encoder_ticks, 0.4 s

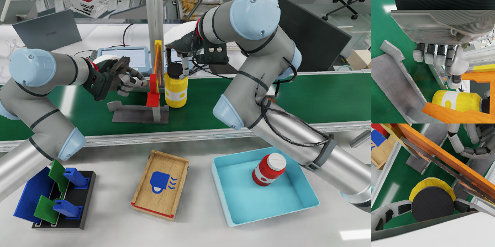R joints 57 -37 88 -60 -263 82, 722 -1 346, -13 23 -96, 86 52 0, 59, tips -28 80 213, -27 160 215, -33 93 138, -54 91 136, -77 93 132. L joints -52 -127 -92 -129 257 -160, 720 100 277, -6 -92 -38, 86 15 -49, 0, tips 4 121 187, 7 136 191, 21 107 130, 41 110 127, 63 116 119. Camera 182 11 825, 56 -6 -83, -4 -100 5
2692,1622,3046,1367,-941,2975,59,-28,80,213,-27,160,215,-33,93,138,-54,91,136,-77,93,132,1458,599,999,582,4972,226,0,4,121,187,7,136,191,21,107,130,41,110,127,63,116,119

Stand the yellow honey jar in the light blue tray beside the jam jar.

2712,1639,3061,1337,-924,2972,11,-28,80,213,-27,160,214,-33,93,138,-54,91,136,-77,93,132,1458,599,999,582,4972,226,0,4,120,188,7,136,191,21,107,130,41,110,127,63,116,119
